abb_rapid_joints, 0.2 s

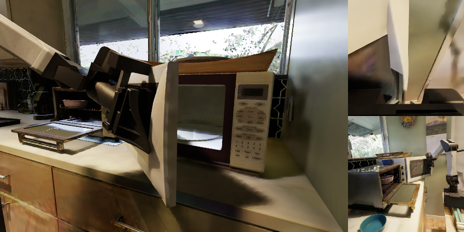R joints -51 95 61 6 39 15, 208 -409 145, -6 -93 -37, -100 3 7, 18. Camera -43 -606 260, 86 49 -17, 50 -87 1
MoveAbsJ [-50.7,95.3,61.4,5.6,39.2,14.6], vmax, fine, tool0;
g_MoveTo 17.9;

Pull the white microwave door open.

MoveAbsJ [-49.5,82.0,52.1,-6.1,52.4,27.8], vmax, fine, tool0;
g_MoveTo 18.0;
